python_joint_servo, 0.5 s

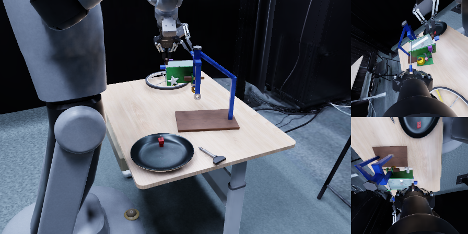R joints 58 75 -92 113 -60 28 -15, 365 150 242, 14 47 -87, -96 30 0, 10. L joints 110 35 -49 -91 -37 -30 26, 515 247 229, 28 -62 -73, -82 24 -52, 12. Camera -24 -905 628, 33 81 -49, 93 -38 -1
right.servo_j([1.012, 1.317, -1.612, 1.979, -1.055, 0.481, -0.254])
right.gripper.move(0.010)
left.servo_j([1.920, 0.603, -0.851, -1.591, -0.647, -0.530, 0.450])
left.gripper.move(0.012)

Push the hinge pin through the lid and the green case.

right.servo_j([1.012, 1.317, -1.612, 1.979, -1.055, 0.482, -0.254])
right.gripper.move(0.000)
left.servo_j([1.922, 0.591, -0.879, -1.629, -0.636, -0.491, 0.455])
left.gripper.move(0.000)
